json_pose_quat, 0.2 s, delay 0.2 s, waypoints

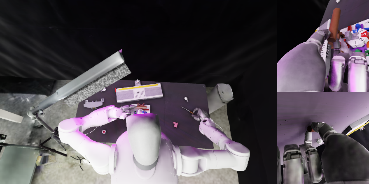R 377 -440 13, 28 36 -89, -79 61 0, 11, tips -40 -85 195, -40 -104 195, -26 -79 97, -5 -80 91, 14 -85 82. L 393 63 116, 22 -98 -3, -2 2 -100, 17, tips -40 88 191, -40 116 192, -22 83 95, -3 85 90, 15 90 78. Camera 7 29 1301, 40 1 -91, 1 -100 -1
{"right": {"position": [0.377, -0.440, 0.013], "rotation": [0.209, -0.428, 0.873, 0.101], "gripper": 0.011, "thumb": [-0.040, -0.085, 0.195], "index": [-0.040, -0.104, 0.195], "middle": [-0.026, -0.079, 0.097], "ring": [-0.005, -0.080, 0.091], "little": [0.014, -0.085, 0.082]}, "left": {"position": [0.393, 0.063, 0.116], "rotation": [0.072, -0.083, 0.712, -0.694], "gripper": 0.017, "thumb": [-0.040, 0.088, 0.191], "index": [-0.040, 0.116, 0.192], "middle": [-0.022, 0.083, 0.095], "ring": [-0.003, 0.085, 0.090], "little": [0.015, 0.090, 0.078]}}

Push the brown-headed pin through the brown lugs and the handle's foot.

{"right": {"position": [0.384, -0.414, 0.022], "rotation": [0.206, -0.426, 0.875, 0.103], "gripper": 0.000}, "left": {"gripper": 0.000}}
